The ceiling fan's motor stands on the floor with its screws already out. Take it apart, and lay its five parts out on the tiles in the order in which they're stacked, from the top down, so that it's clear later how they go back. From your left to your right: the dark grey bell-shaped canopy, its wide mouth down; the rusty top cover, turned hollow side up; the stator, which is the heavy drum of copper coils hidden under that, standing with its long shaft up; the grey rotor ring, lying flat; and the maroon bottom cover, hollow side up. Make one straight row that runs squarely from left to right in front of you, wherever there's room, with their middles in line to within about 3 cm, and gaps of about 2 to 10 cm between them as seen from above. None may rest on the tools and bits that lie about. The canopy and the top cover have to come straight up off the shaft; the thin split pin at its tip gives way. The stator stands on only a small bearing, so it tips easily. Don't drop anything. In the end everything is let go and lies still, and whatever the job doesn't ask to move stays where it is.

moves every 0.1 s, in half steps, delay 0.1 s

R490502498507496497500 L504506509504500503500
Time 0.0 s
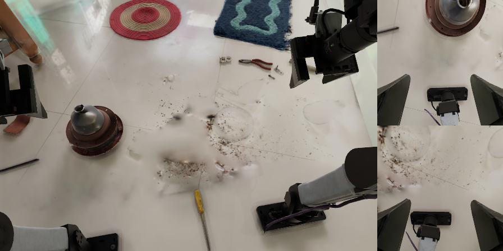C558 R573605348494592538598498520087 L404601317490587548598500520087

R479504494511492496500 L511514518506500503500
R451512491524482492500 L519530540509500504492
R427508489537472488500 L526534560515500505492
R406510489551464485492 L525542578519498507490
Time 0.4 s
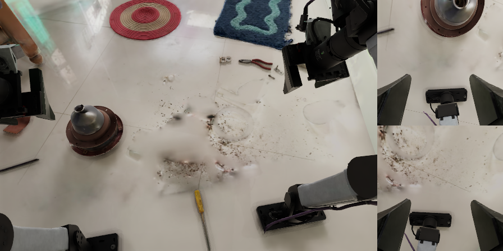C558 R565611344492592539595495530087 L407608321493589546599500517080

R398510500560462484492 L523546589521498508494
R396512512564460485491 L520546595521496508491
R396508522566462485500 L517544597521496508494
R394506526568462486493 L511530585521496506494
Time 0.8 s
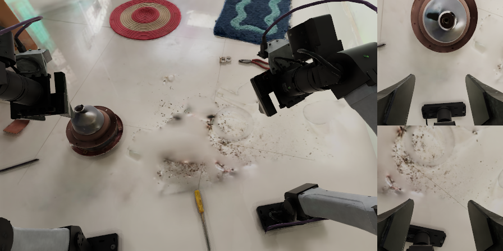C558 R547619338486582555581478554076 L413617332492586551599501514070

R388502525569462488495 L508520568519496506500
R384498522573460489493 L502504547515494505500
R382494522575458491495 L498496532511496504500
R380500521571460490493 L496496522508496503500
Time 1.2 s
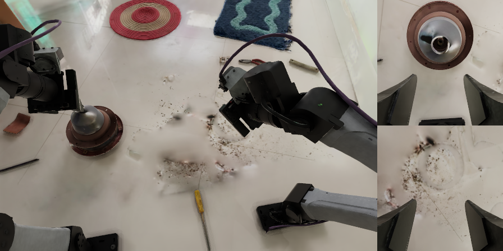C558 R528629334475569568560456567068 L414620338491583556599501515068

R378504523565460489500 L497498516506496503500
R380498521563462491494 L498500514
R385496518560462493500 L498500512
R386488510560460496495 L498502510
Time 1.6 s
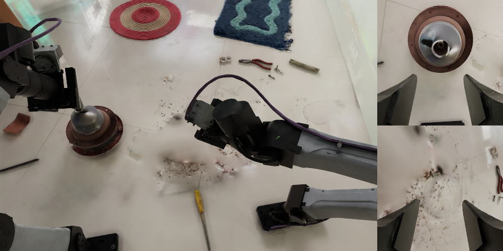C558 R512639333462556574536435567061 L414620339490582557599501515068

R385482506559458500500 L498502510
R382482499557456502494 L498502510
R381482497557454502500 L499502508
R375482492557450502494 L499502508
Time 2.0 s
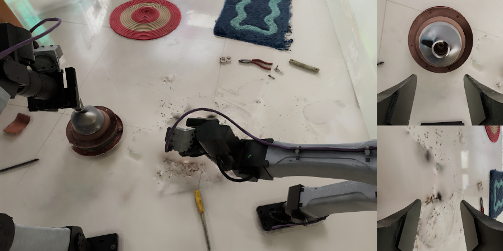C558 R497646333449543574515420558055 L414620339490582557599501515068

R368482487557446502500 L499502508
R349472481562440505493 L498500510
R333462478566436508495 L498500510
R324464474570432508492 L499500508
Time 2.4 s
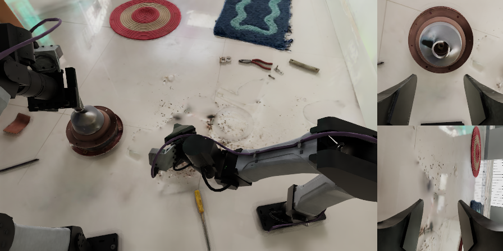C558 R480656331433534566493409540047 L414620339490582557599502516068

R316456473571430511495 L499500506
R332456484562440515495 L501502506
R349462493554452518500 L501502506
R373470508541468522500 L499502504
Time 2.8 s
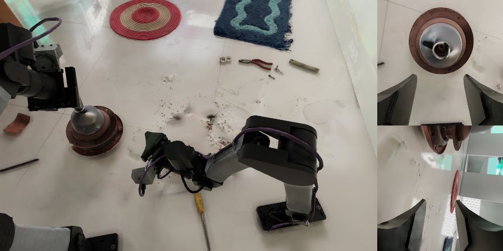C558 R457661331417523550481403513041 L414620340489581557599502516068

R391480521530482524500 L499502504
R420480518520490522500 L499502504
R442476516515494521500 L499502504
R468466510511496518500 L499502504
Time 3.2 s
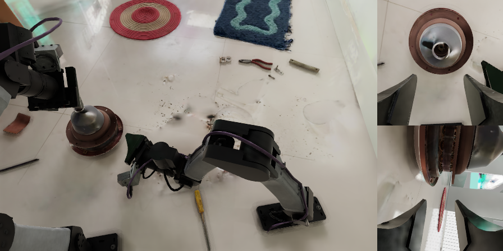C558 R443665333412515545484401503041 L414620340489581557599502516068

R478462508509496518500 L499502504
R485464505507498516500
R485466505508498514500
R485470505508498512500
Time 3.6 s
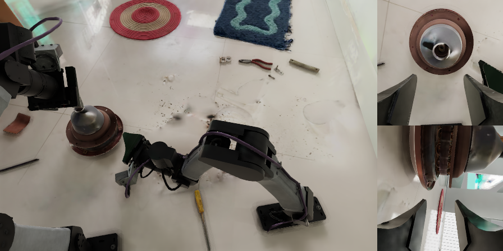C558 R442664333412513545487401502041 L413620340489581558599502516068

R487470506506498511500
R487472506506498511500
R487472504506498511500
R487472504506498511500
R487472506506498511500
R487472504506498511500
R487472504506498511500
R487472504506498511500
R487472504506498511500
R487472504506498511500
R489476504506498511500
R493484503505498507500
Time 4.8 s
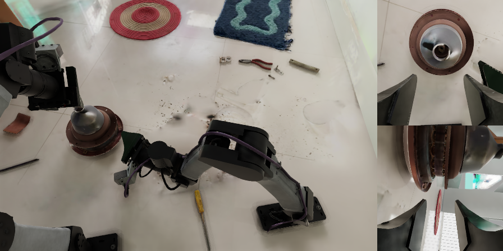C558 R440661333411509545490400500041 L413620340489581557599502516068

R497492504
R498496502
hold
hold
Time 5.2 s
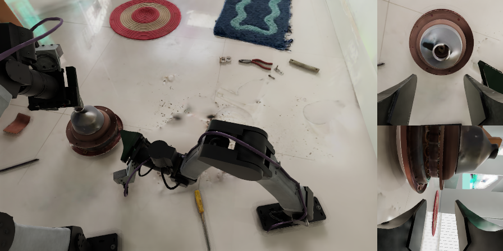C558 R440661334411507544491400499041 L413620340489581557599502516068

hold
R487500502 L501514508498500500495
R475502504501500504500 L501526514498502498495
R458512509 L502540525498502498490
R447522511500498500500 L501546531500502498493
R453520512500498498494 L500540535504502499491
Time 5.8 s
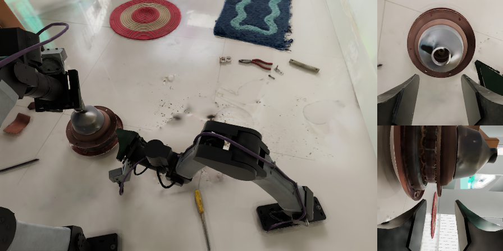C558 R434661336410503544495400498041 L413626342489583555599502516057

R459516511498498498494 L498532536506502499494
R470518509499500494493 L498522534506500499492
R474522510497500493500 L498518532506500499495
R485528505496500489500 L498510522
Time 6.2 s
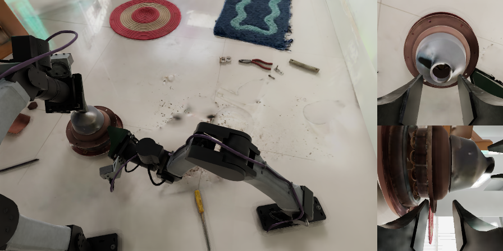C558 R427658338410498544501400496032 L413632347489582556599502516048

R493532503496500487500 L500504512
R498532502494500487500 L501498506
R500530502496500487500 L501498504
R500530502496500489500
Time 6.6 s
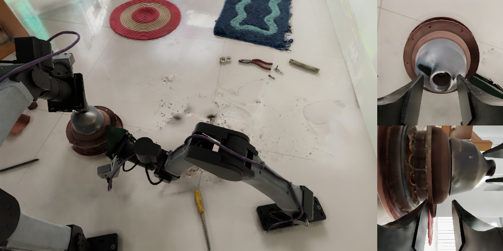C558 R427659338410498544500400496032 L413633348489582556599502516048

R500528502496500489500
R500528502496500489500
R500526500496500489500
R500526500496500489500
R500526500496500489500
R500526502496500489500
R500526502496500489500
R500524500496500491500
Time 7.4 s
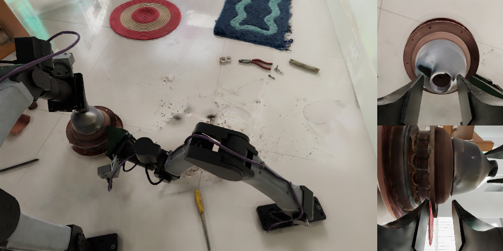C558 R427660338410500544499400497032 L413633348489582557599502517048

R500520502497500491500
R500518502497500493500
R500518500497500493500
R500518502497500493500
R500518502497500493500
R500518500497500493500
R500518500497500493500
R500518500497500493500
R500518500497502493500
R500518502497502493500
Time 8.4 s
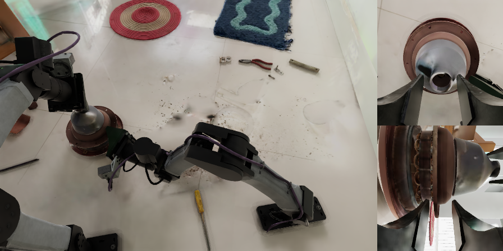C558 R427660338410500543498400497032 L413633348489582557599502517048

R500516502497500493500
R500514500
R502512500
R502510500
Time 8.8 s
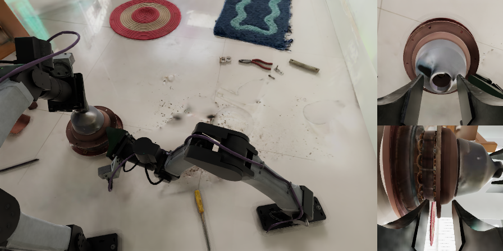C558 R427661338410501543497400497032 L413633348489582557599502517048

R500510500
R502510500
R502510500
R502510500
R502510500
R502510500
R500508500
R500506500
R502504500
